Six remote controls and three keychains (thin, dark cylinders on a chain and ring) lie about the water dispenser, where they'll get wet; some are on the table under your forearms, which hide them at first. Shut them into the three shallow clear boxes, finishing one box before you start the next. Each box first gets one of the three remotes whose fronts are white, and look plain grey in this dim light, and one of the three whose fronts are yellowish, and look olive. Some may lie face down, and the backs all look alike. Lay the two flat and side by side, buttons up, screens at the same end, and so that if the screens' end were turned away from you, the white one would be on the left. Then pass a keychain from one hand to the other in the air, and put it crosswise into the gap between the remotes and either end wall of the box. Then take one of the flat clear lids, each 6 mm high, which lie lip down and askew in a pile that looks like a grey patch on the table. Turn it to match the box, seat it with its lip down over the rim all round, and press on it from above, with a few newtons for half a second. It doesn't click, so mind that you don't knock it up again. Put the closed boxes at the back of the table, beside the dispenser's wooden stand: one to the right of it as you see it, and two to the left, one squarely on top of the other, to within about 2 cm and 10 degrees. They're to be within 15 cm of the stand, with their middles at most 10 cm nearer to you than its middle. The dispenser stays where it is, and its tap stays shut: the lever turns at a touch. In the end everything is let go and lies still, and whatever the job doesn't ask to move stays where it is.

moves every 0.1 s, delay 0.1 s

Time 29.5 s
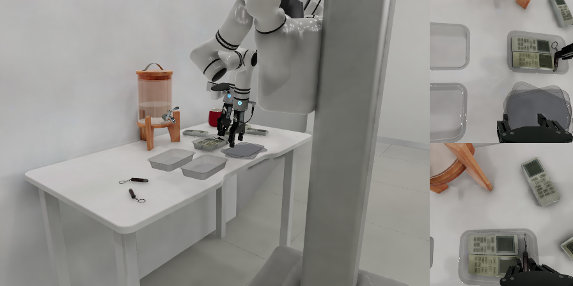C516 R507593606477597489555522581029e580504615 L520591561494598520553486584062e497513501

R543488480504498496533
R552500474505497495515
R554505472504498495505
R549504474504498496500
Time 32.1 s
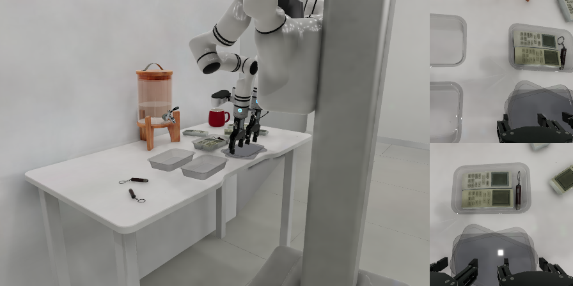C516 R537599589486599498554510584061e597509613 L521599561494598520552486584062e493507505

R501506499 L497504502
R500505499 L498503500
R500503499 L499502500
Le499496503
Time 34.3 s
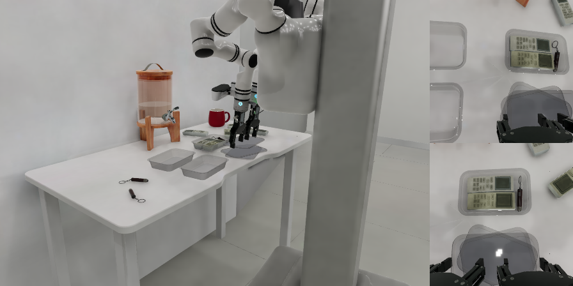C516 R535592589488599498554508584063e591507614 L519591564495598519554487583063e489495511

R460495522 L465494530507499496500
R459499522499501502500 L465497529507500495500
R458499521 L464498529507500495500
R458499520499502501500 L464499529507499496500
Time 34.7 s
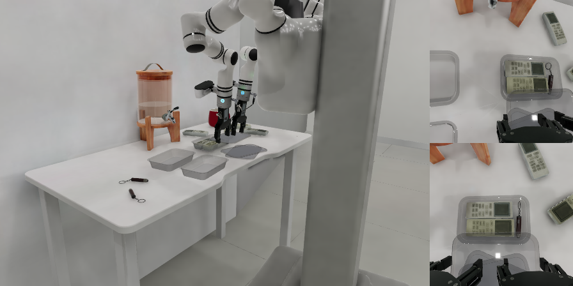C516 R520592600487599499554508584063e581503616 L503590576500596527555477580063e484493508

R464499516 L470499524505499497500
R470499512 L477499519503499497500
R483499504 L491499512502499498500
R492498498 L501499505
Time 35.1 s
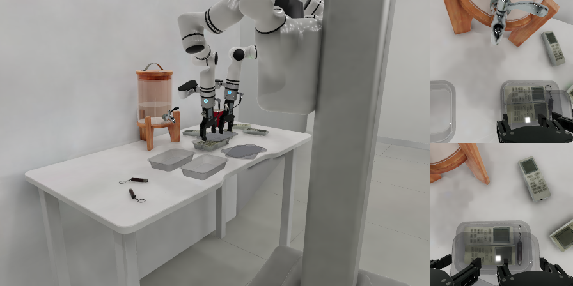C516 R509592606487599499555508583063e573502615 L492590583502595532553472580063e483493507

R497498495 L505499503
R496498495 L505499503
R496498495 L504499503
R496498495 L504499503
R496498496 L504499503
R497498496 L504499503
R490503497 L497503504
R483507499 L490507505
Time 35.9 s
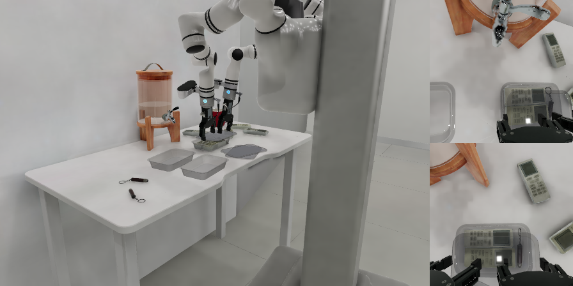C516 R509593607487599499555508583063e571502614 L491591583502595531554473580063e484494507

R481506500 L489507506
R484505499499499501500 L493506505501498498500
R490504498 L498504504
R495503497 L502503503
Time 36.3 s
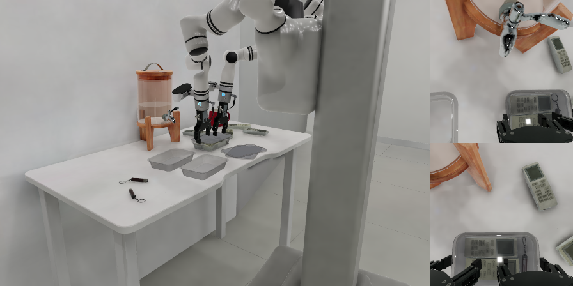C516 R504595608487599499555508583063e567502612 L487594584502595531553472580063e485495508

R497503496 L504503503
R497504496 L504504503
R498504497 L504503504
R498503497 L505502504
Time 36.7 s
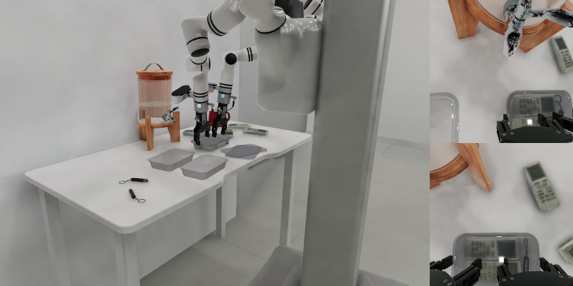C516 R503597608487599499555509583063e566503612 L486596583502595531553472580063e486496508

R499502499 L503500502
R501501502 L501499499
R502500503 L499499497e493495497
R502499505 L497500496e493494497
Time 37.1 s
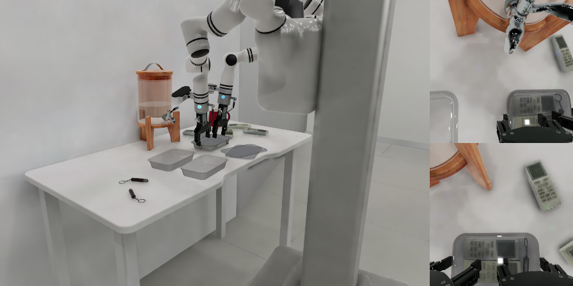C516 R504597608486599498554510583063e567503612 L487596583503595532552471580063e486496508

R502500504 L497503498
R502500505 L497507499
R502500504 L498509497
R502500504 L499508497
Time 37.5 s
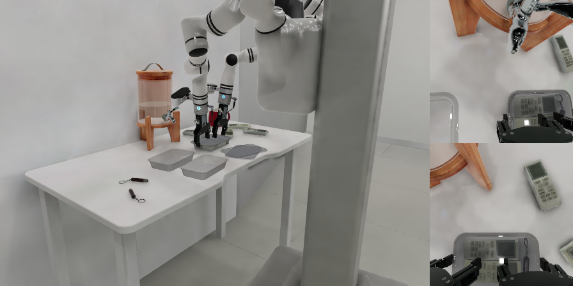C516 R504597608486599497554510583063e568503612 L487598583503594533552470580063e486496508

R502500504 L499504498
R502500505 L499502498
R501499504 L499501498
R501500502 L499501498
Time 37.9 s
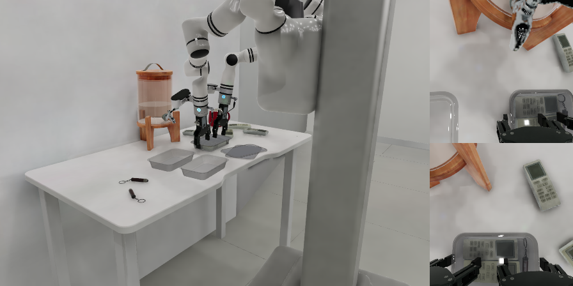C516 R504597608486599497554510583063e568503612 L487598583503594533552470580063e486497508

L499501498
L499501498
L499501498
L499501498
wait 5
R500501500 L499501500
hold
R500502500 L500502500
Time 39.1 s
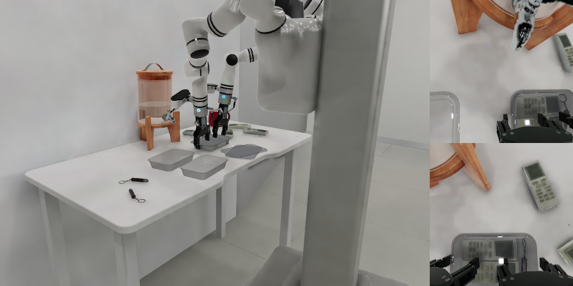C516 R504597609486599498555510583063e568503612 L486599582503595532552471580063e486497508

R500502500 L501502501
R500502499
R500500500 L500500500
hold
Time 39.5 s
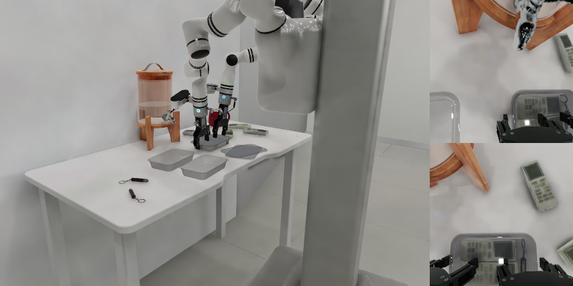C516 R504598609486599498555510583063e568503612 L486599583503594533552471580063e487497508

hold
hold
R500501500 L500501500
hold
hold
